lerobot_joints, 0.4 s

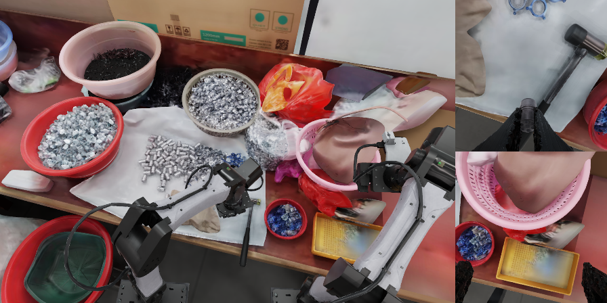R joints -36 85 109 -92 -15 -34, 261 -357 323, 45 0 -89, 2 -100 1, 94. L joints -43 101 76 -59 2 -63, 247 -7 95, 6 -9 -99, 33 -94 11, 13. Camera -83 5 947, 55 2 -84, 5 -100 0
{"right_j1.pos": -35.5, "right_j2.pos": 84.7, "right_j3.pos": 109.2, "right_j4.pos": -91.7, "right_j5.pos": -15.0, "right_j6.pos": -33.6, "right_grip.pos": 100, "left_j1.pos": -43.1, "left_j2.pos": 100.5, "left_j3.pos": 76.3, "left_j4.pos": -59.5, "left_j5.pos": 1.5, "left_j6.pos": -63.2, "left_grip.pos": 13}

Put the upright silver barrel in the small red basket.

{"right_j1.pos": -35.5, "right_j2.pos": 84.7, "right_j3.pos": 109.2, "right_j4.pos": -91.7, "right_j5.pos": -15.0, "right_j6.pos": -33.6, "right_grip.pos": 100, "left_j1.pos": -57.7, "left_j2.pos": 117.1, "left_j3.pos": 98.3, "left_j4.pos": -57.8, "left_j5.pos": 2.0, "left_j6.pos": -83.2, "left_grip.pos": 0}
